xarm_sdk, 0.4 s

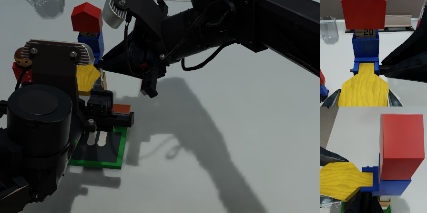R 412 74 175, 3 86 -50, 100 -4 -1, 12. L 372 110 171, 96 -5 -26, -6 -100 0, 45. Camera -31 -29 623, 63 5 -77, 7 -100 0
right.set_servo_cartesian([412.0, 74.3, 174.8, -178.8, -59.9, 86.8])
right.set_gripper_position(113)
left.set_servo_cartesian([372.4, 110.2, 171.2, -179.6, -74.7, -3.7])
left.set_gripper_position(438)

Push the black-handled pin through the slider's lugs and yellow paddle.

right.set_servo_cartesian([412.4, 75.1, 174.6, -178.8, -59.9, 86.9])
right.set_gripper_position(0)
left.set_servo_cartesian([372.9, 111.2, 171.1, -178.6, -74.6, -4.3])
left.set_gripper_position(56)
